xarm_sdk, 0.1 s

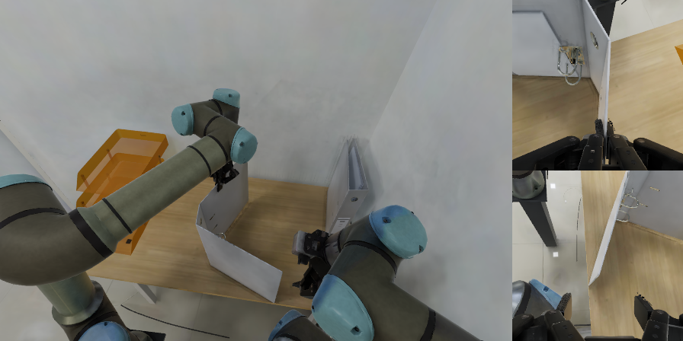R 187 -161 390, 17 30 -94, 98 -12 14, 69. L 465 100 334, -24 10 -97, 39 92 0, 4. Camera -62 -56 986, 69 4 -73, 10 -99 4
right.set_servo_cartesian([187.0, -160.8, 390.3, 171.5, -18.2, 85.7])
right.set_gripper_position(673)
left.set_servo_cartesian([465.5, 99.7, 333.5, -180.0, -15.1, 157.2])
left.set_gripper_position(41)

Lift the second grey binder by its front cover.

right.set_servo_cartesian([208.1, -131.7, 385.3, 169.0, -20.0, 90.7])
right.set_gripper_position(670)
left.set_servo_cartesian([465.5, 99.7, 333.5, -179.9, -15.1, 157.3])
left.set_gripper_position(1)
